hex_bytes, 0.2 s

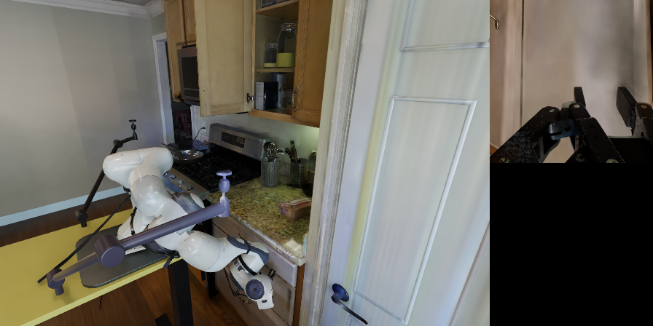R 118 961 939, 24 64 73, 55 -71 44, 38. Camera 725, 0 34 94, 100 0 0

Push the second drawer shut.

80180680280080080091E
